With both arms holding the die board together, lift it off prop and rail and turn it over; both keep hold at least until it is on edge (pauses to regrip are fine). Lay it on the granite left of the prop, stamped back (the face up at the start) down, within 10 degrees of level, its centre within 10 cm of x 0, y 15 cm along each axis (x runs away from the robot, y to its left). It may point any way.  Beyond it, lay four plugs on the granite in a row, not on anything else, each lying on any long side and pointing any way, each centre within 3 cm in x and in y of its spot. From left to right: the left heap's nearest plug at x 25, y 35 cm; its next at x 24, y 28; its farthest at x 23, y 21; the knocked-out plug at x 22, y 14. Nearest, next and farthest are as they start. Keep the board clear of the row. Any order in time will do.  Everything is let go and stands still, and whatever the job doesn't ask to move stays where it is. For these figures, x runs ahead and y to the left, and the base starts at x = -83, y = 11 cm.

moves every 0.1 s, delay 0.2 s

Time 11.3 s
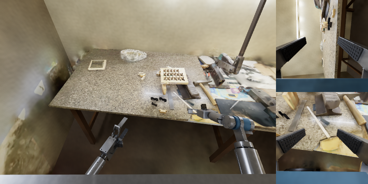C545 R601692400499568573600501500092e605643257 L486673360544510589499599489092e416641211 E500545

L501503498e501500499
L501503498
L500503498
L500504498
L500503499
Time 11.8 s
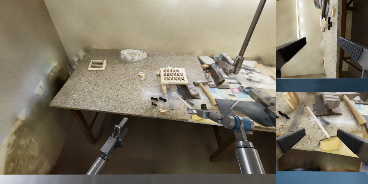C545 R601692400499568573600501500092e605643257 L486673360543510590498599490092e416641210 E500545

hold
hold
R500494500
R499488501
R498486502
R498490501
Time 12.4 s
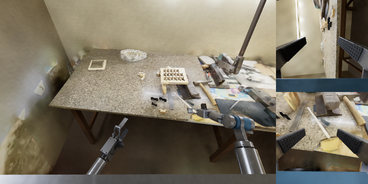C545 R600691400499568573600501500092e605643257 L486673360543510590498599490092e416641210 E500545

R500496500
hold
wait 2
R499501500500498498500e500500498
R495504499502495494500e499502494
R489507498504492489500e496503488
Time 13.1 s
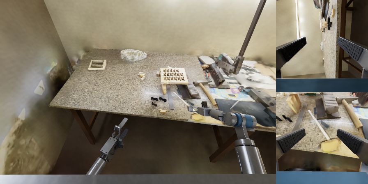C545 R600687400499568573600500501092e604643258 L486673360543510590498599490092e416641210 E500545

R483510496505488483500e493504483
R475509495506484478500e491505479
R465508492508481475500e489505475
R456506489510478473500e488504471
R446502485511476472500e488503469
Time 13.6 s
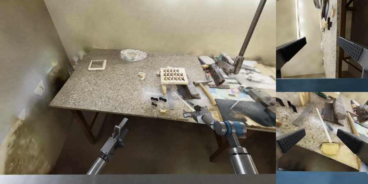C545 R591690399502560580592469522092e601644250 L486673360543510590498599490092e416641210 E500545

R436497480513476471500e487502467
R428493474515475472500e487500466
R422488468516475473500e487499466
R420484464516476475500e488497468
R420481460516477477500e489496471
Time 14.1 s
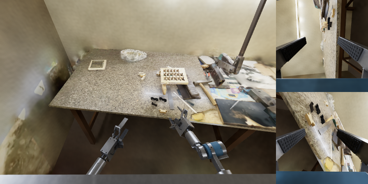C545 R558688389489540591544420540092e595645233 L486673360543510590498599490092e416641210 E500545

R426479458516481482500e490496473
R434479460516483485500e491495477
R445481464514486488500e493496482
R460485472509491493500e494496486
R477491484505495496500e496498492
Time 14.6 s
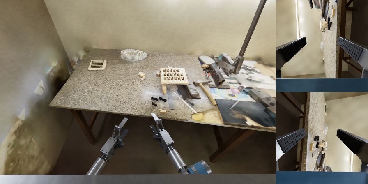C545 R519677368465519592497402519092e590643219 L486673360543510590498599490092e416641210 E500545

R492496494502498498500e499499497
hold
hold
hold
hold
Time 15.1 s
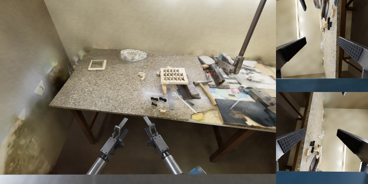C545 R510673362460514590490401511092e588642216 L486673360543510590498599490092e416641210 E500545

B505498498
B509496497
B513493496
B516492495
B517491495
B518491494
B518490494
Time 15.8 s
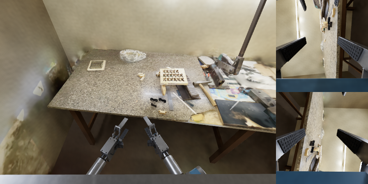C546 R510672360459515590490401511092e589641214 L486672357543510590498599490092e417640207 E500545

B518490494
B517490494
B517491495
B517491495
B517491494
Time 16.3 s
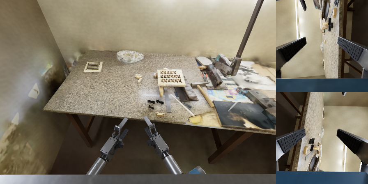C545 R514670354461515591490401512092e590639207 L490670352545510589498599490092e418638204 E500545

B518491494
B518490494
B518490494
B517490495
B517491495
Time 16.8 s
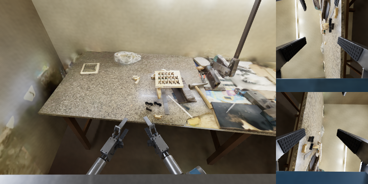C545 R508670358461515591490401512092e585639211 L484670356544510589498599490092e413637207 E500545

B517491494
B517491494
B518491494
B518491494
B518491494
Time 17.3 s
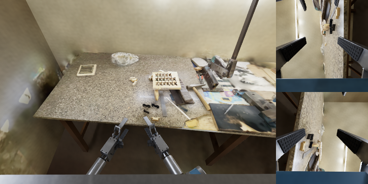C546 R510672356460515590490401512092e587641210 L485672354544510589498599490092e415640205 E500545

B518490494
B517490495
B517490495
B517491495
B517491494
